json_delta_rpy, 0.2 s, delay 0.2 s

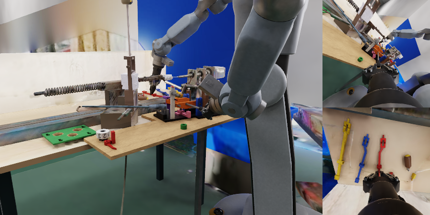R 659 -385 16, 30 -7 -95, 25 97 1, 9. L 183 80 79, 53 -77 -35, -39 -59 71, 15. Camera -71 926 307, 44 -86 -25, -89 -45 0

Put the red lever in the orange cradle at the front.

{"right": {"position": {"x": -0.8, "y": 6.1, "z": 27.7}, "rotation": {"roll": -0.3, "pitch": 0.1, "yaw": 1.2}, "grip": 0.00}, "left": {"grip": 0.00}}
